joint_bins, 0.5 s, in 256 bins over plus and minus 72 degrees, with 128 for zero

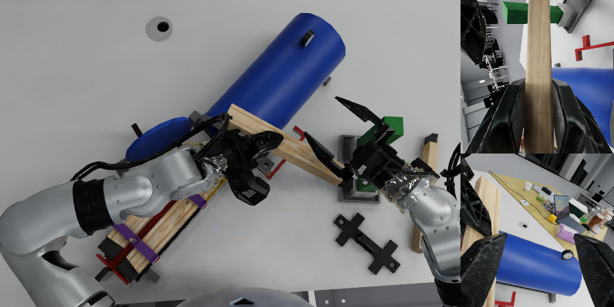R joints 4 -64 -18 -37 49 22 28, 294 -127 284, 73 68 -8, 64 -64 43, 60. L joints -76 55 -67 -29 -1 13 -33, 278 -58 234, 34 -77 -54, -25 49 -84, 19. Camera 123 12 839, 23 -1 -97, -4 -100 0

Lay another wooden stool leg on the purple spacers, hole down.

128 128 128 128 128 128 128 188 124 128 125 149 156 93 145 15
